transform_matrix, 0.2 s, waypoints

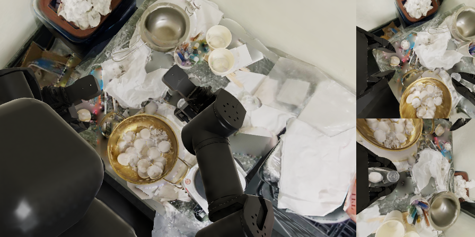R 395 18 22, 0 35 -94, 100 0 -1, 37. L 195 215 41, 21 -12 -97, -49 -87 0, 58. Camera 133 -174 1351, 16 14 -98, 64 -77 0
right matrix: 0.004 1.000 -0.005 0.395 0.936 -0.002 0.353 0.018 0.353 -0.006 -0.936 0.022; gripper: 0.037
left matrix: 0.843 -0.493 0.214 0.195 -0.479 -0.870 -0.117 0.215 0.244 -0.004 -0.970 0.041; gripper: 0.058

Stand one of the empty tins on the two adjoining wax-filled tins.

right matrix: -0.002 1.000 -0.001 0.397 0.933 0.002 0.359 0.016 0.359 0.000 -0.933 0.050; gripper: 0.033
left matrix: 0.844 -0.493 0.213 0.195 -0.479 -0.870 -0.117 0.215 0.243 -0.004 -0.970 0.041; gripper: 0.057
